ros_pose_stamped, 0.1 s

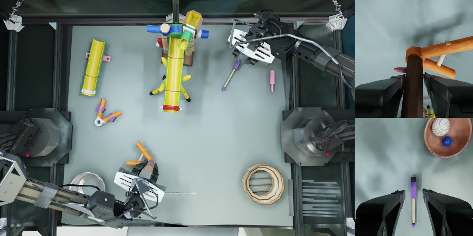R 268 -229 54, 0 0 -100, -50 -86 0, 25. L -90 83 73, 46 -18 -87, 39 92 1, 22. Camera 3 -2 854, 7 0 -100, 0 -100 0
right_pose: {position: {x: 0.2685, y: -0.2289, z: 0.0542}, orientation: {x: 0.966, y: -0.260, z: 0.002, w: 0.000}}
right_gripper: {position: 0.0252}
left_pose: {position: {x: -0.0901, y: 0.0827, z: 0.0735}, orientation: {x: 0.195, y: 0.946, z: -0.045, w: 0.254}}
left_gripper: {position: 0.0223}

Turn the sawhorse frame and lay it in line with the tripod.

right_pose: {position: {x: 0.2684, y: -0.2289, z: 0.0540}, orientation: {x: 0.966, y: -0.259, z: 0.003, w: 0.001}}
right_gripper: {position: 0.0259}
left_pose: {position: {x: -0.0985, y: 0.0638, z: 0.0815}, orientation: {x: 0.286, y: 0.922, z: -0.079, w: 0.250}}
left_gripper: {position: 0.0000}
